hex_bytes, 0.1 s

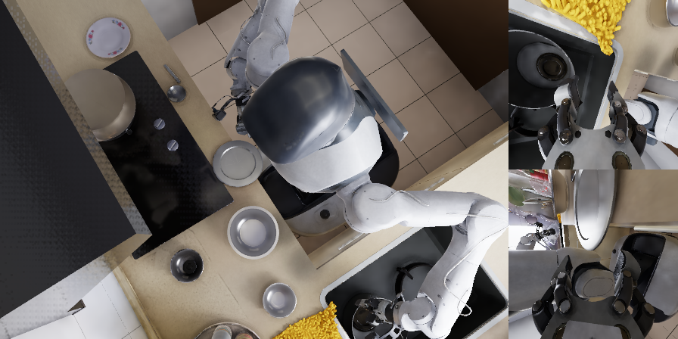R -26 1375 409, 12 42 -90, -31 87 37, 80. L 363 1312 -205, -48 88 -3, -69 -36 63, 49. Camera 1574, 0 98 20, 100 0 0

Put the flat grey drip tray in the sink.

8008008008008008005547DC8A28817617F27D395F
